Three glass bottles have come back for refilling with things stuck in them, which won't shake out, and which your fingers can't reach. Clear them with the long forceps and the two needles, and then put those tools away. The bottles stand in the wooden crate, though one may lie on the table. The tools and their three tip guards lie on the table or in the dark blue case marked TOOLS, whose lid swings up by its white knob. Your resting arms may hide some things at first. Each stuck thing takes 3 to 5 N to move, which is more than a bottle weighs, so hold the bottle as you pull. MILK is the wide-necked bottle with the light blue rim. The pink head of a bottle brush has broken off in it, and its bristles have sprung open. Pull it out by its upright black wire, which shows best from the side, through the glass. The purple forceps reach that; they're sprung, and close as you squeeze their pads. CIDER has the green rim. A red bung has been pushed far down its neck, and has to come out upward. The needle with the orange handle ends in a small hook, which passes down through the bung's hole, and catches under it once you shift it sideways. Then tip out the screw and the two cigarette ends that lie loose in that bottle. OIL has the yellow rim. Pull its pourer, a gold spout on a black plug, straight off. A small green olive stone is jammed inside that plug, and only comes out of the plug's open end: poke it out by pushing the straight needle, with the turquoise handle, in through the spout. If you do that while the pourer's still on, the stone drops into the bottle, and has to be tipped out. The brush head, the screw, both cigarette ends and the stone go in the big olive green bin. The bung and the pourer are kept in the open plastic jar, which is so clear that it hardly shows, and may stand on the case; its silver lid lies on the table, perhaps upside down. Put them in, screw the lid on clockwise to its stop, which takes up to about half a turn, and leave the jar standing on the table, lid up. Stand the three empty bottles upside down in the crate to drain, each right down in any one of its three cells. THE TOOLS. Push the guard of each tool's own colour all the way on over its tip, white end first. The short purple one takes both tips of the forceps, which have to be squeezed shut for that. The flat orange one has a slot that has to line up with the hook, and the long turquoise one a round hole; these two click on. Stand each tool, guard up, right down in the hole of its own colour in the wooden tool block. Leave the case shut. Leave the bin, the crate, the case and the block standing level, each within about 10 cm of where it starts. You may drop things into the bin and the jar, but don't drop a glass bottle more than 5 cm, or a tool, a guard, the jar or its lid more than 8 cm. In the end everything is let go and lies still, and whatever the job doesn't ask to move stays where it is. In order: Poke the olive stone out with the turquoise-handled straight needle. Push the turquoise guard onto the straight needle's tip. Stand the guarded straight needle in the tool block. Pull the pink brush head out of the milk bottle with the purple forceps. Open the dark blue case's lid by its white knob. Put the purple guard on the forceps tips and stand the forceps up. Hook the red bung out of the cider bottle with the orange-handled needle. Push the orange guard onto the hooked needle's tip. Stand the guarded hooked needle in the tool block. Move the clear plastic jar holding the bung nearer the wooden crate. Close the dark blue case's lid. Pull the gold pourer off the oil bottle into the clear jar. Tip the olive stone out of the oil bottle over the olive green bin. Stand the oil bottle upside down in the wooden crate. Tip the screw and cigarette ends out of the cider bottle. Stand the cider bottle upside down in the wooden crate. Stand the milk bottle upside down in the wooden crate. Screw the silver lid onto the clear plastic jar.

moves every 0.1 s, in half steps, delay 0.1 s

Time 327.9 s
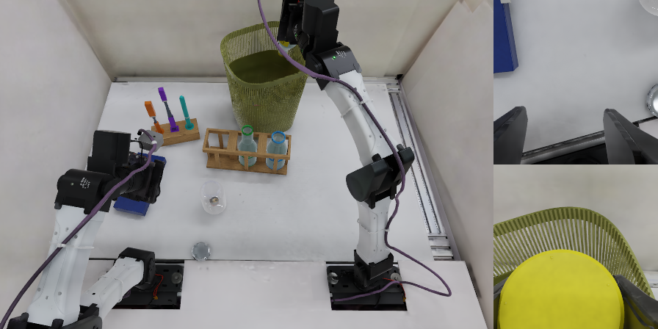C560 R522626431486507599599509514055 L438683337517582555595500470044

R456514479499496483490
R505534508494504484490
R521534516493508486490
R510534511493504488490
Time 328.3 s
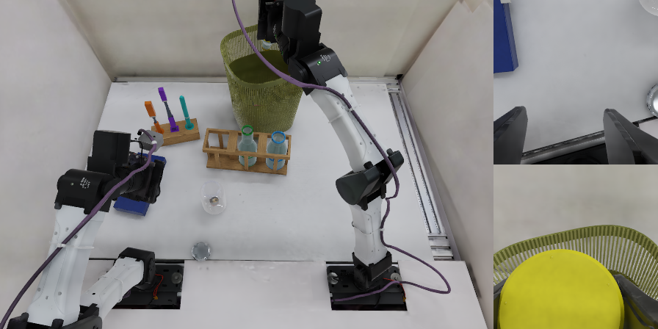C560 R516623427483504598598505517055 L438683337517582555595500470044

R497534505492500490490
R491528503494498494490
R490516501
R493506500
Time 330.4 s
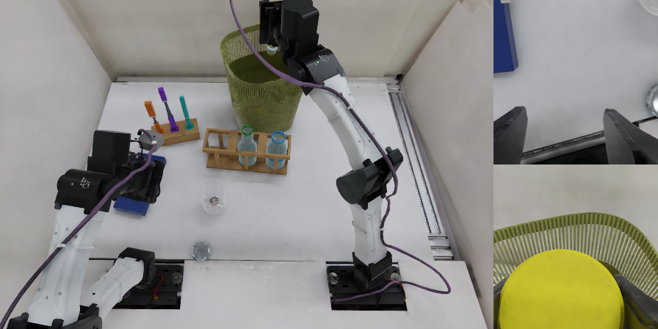C560 R516628428484508598599501516055 L438683337517582555595500470044

R501496498
R503494495
R504492491
R510490480
R516488468
R526484445
R537466424
R549446398505502503490
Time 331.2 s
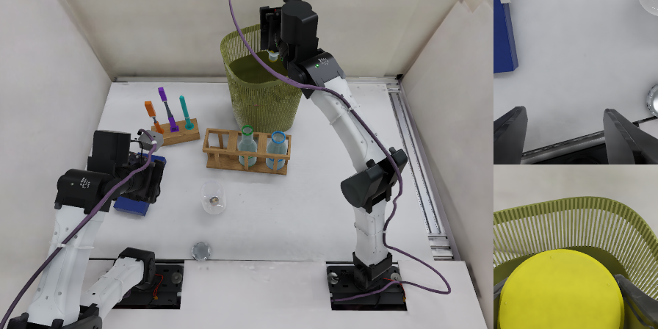C560 R518633425484513598599499516055 L438683337517582555595500470044

R556434381506502506490
R532444378500502507490
R506466380491502506490
R464506393481502504490
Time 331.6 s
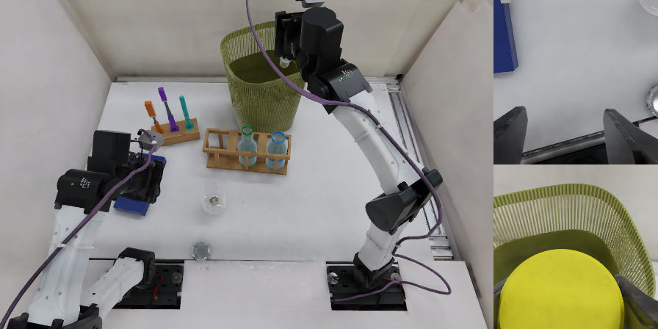C560 R524620408484507598599503516055 L438683337517582555595500470044

R436552408467502500490
R415590428460502495490
R407604444459506493490
R398632470462508489490
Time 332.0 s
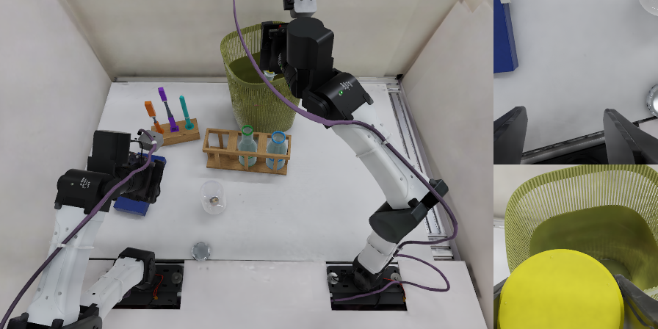C560 R511622394479516596597509520055 L438683337517582555595500470044

R390652486462510485490
R388666496466512483490
R391664503470514483490
R401656505478514486490
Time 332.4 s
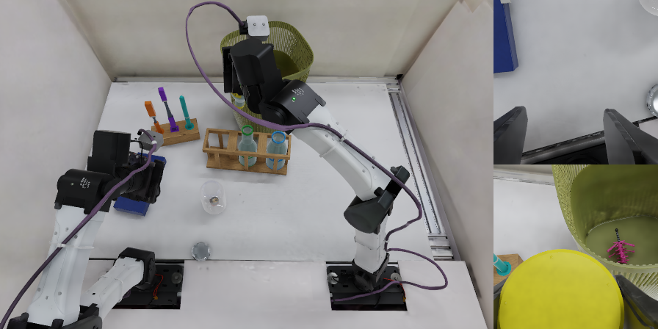C560 R490643394480531593598508519055 L438683337517582555595500470044

R412648507483514486490
R429640506488512490490
R439628510492512490490
R468616505495510492490
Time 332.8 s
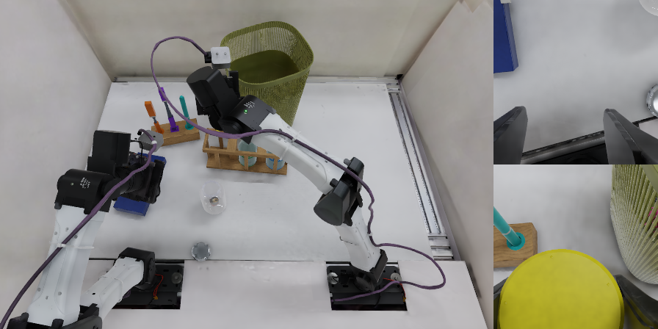C560 R474666395482540590598506517055 L438683337517582555595500470044

R489610502498510492490
R507614497497508491490
R515598495500508493490
R515570495506506499490
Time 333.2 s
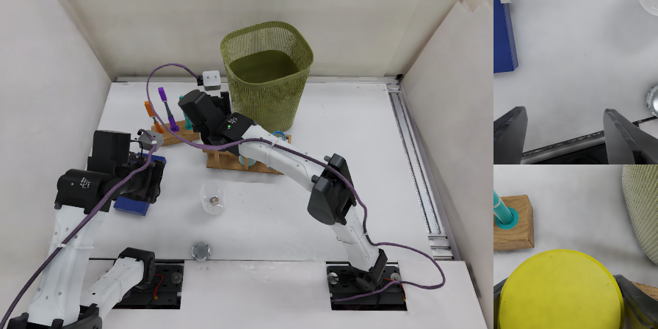C560 R472689395486546588599500516055 L438683337517582555595500470044

R514552497508506503490
R514538497508506505490
R511528498510506507490
R513518499510506507490
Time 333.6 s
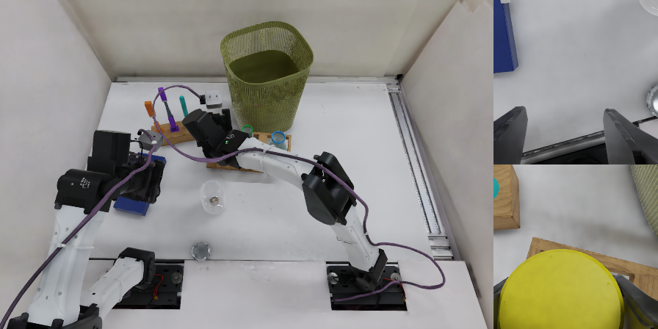C560 R473700395486545588599500515055 L438683337517582555595500470044

R512516496507506504490
R512504496506506502490
R510506495
R512506493
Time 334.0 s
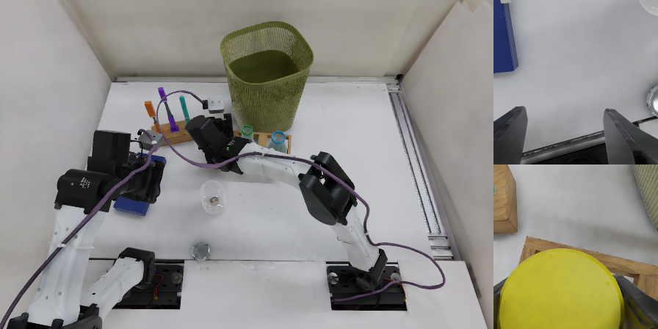C560 R473702396487542590599502514055 L438683337517582555595500470044

R510506492
R510508492
R510506492
R510508492
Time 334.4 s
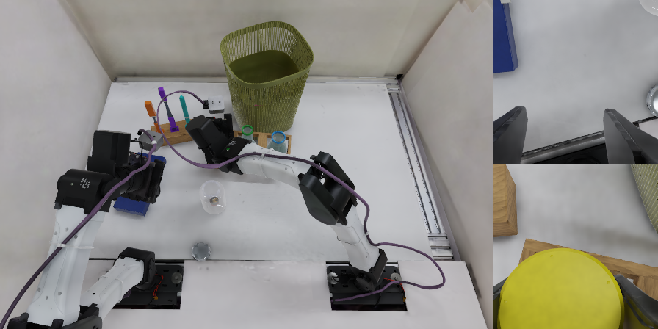C560 R473702396487542590599502514055 L438683337517582555595500470044

R511508490
R509506489
R509508489
R508508491
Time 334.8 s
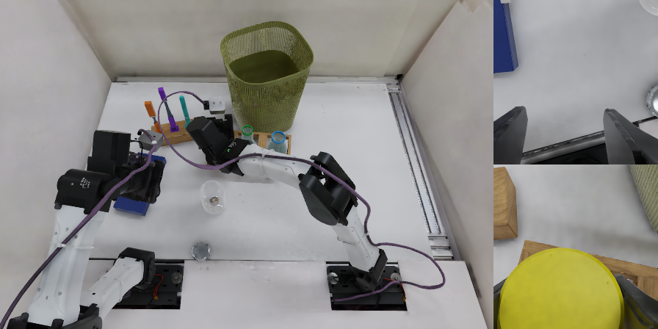C560 R473702396487540591599503513055 L438683337517582555595500470044

R508508491
R507508493
R507508493496498495490
R507508493496498495490
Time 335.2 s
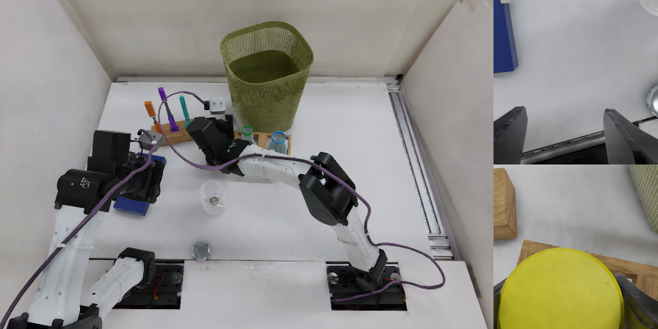C560 R473702396488540591599503512055 L438683337517582555595500470044

R507508493496498495490
R503506495
R502508497
R501506498
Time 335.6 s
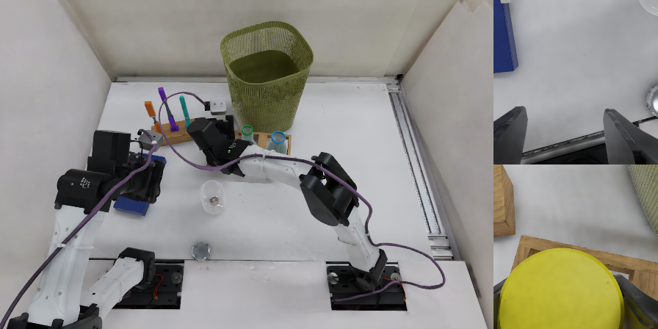C560 R474702395488541590599503512055 L438683337517582555595500470044

R501506498
R501506498
R501506498
R501506498
R500506500
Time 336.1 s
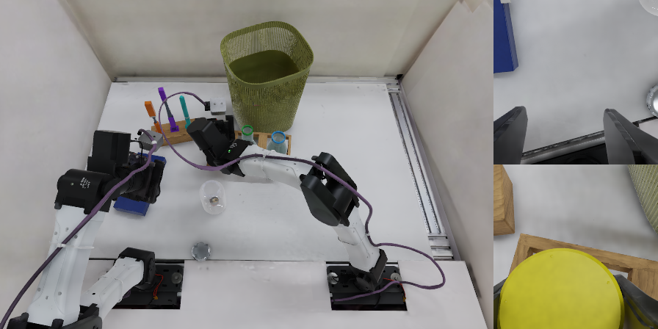C560 R474702395488541590599503512055 L438683337517582555595500470044

R500506500
R500506500
R500504500
R500504500499500497527
R500506500499500497527
R499504502501500498524
R494496506
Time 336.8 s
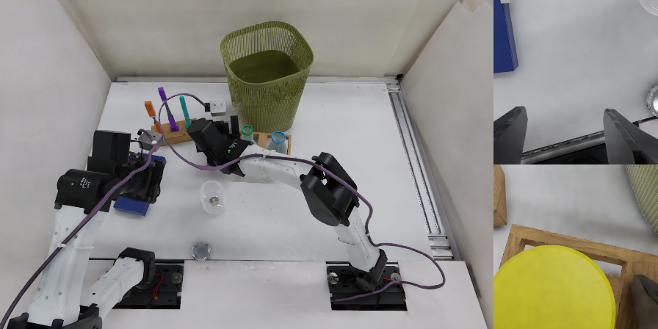C560 R475703394489543589599500512081 L438683337517582555595500470044

R492496505
R492494505
R492496505
R492496505504500505500
